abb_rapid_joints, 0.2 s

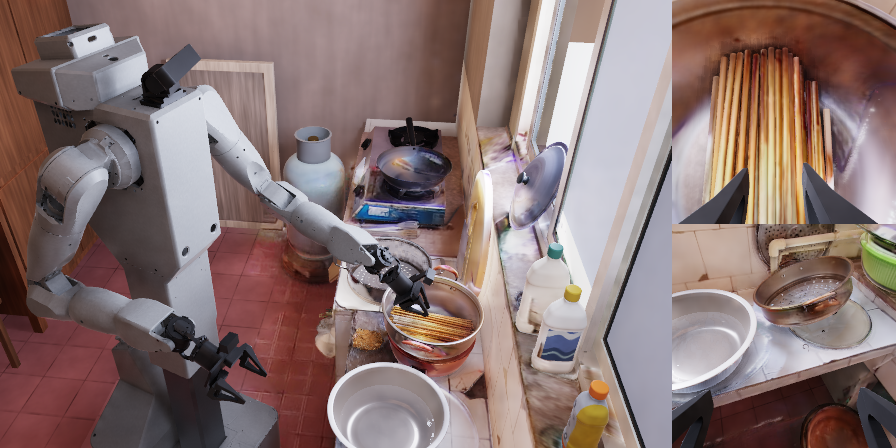R joints 30 -4 -3 127 -4 -27 1, 451 -247 285, 93 1 -36, 2 -100 2, 89. L joints 15 27 -24 -86 56 38 -38, 689 281 186, 70 13 -71, 18 -98 0, 32. Torso joints -123. Base. Head 18 54. Camera 1036 -970 1358, -37 74 -56, 89 45 0
T_ROB_R: MoveAbsJ [30.0,-4.4,-2.8,126.5,-3.9,-27.4,0.8], vmax, fine, tool0;
T_ROB_R: g_MoveTo 89.1;
T_ROB_L: MoveAbsJ [14.7,27.3,-23.5,-86.3,56.2,38.0,-38.2], vmax, fine, tool0;
T_ROB_L: g_MoveTo 32.2;
Set_torso [-122.9];
Set_base [0.0,0.0,0.0];
Set_head [17.8,54.5];

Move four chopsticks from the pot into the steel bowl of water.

T_ROB_L: MoveAbsJ [14.7,27.0,-24.8,-83.5,55.7,37.0,-37.1], vmax, fine, tool0;
T_ROB_L: g_MoveTo 31.3;
Set_base [-0.1,0.2,0.0];
